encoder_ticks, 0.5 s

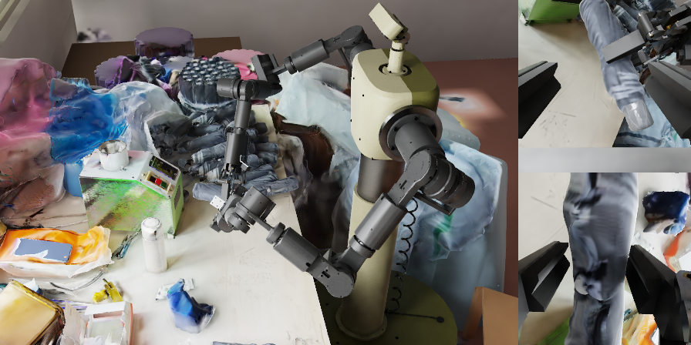R joints -29 82 39 -81 59 83 -87, 473 -5 191, 21 49 -85, 54 66 52, 48. L joints -124 -80 115 -94 -73 81 -5, 488 101 244, 5 -87 -49, -59 -43 69, 69. Camera 533 1500 1315, -8 -82 -56, -99 10 0
1716,2985,2491,1121,2719,2996,1062,48,633,1140,3358,973,1219,2968,1988,69

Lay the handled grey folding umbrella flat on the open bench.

1747,3067,2400,1177,2707,2929,729,5,654,1096,3359,1026,1262,2954,1783,75
